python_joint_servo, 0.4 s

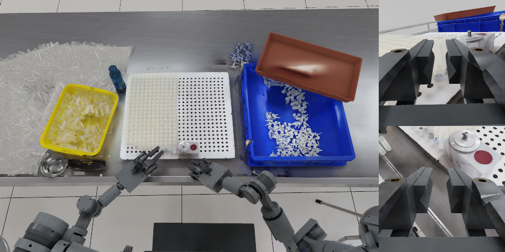R joints 113 -109 -106 -103 3 79 -10, 368 61 100, 49 55 -67, 75 -66 0, 17. L joints 101 98 -90 -98 -97 28 106, 430 207 91, 72 -69 -4, -69 -71 -13, 13. Camera 7 45 1271, 42 2 -91, 1 -100 -2
right.servo_j([1.980, -1.910, -1.847, -1.802, 0.057, 1.377, -0.166])
right.gripper.move(0.017)
left.servo_j([1.761, 1.707, -1.570, -1.712, -1.689, 0.487, 1.844])
left.gripper.move(0.013)

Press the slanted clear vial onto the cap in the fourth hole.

right.gripper.move(0.018)
left.servo_j([1.750, 1.713, -1.587, -1.689, -1.709, 0.508, 1.864])
left.gripper.move(0.000)
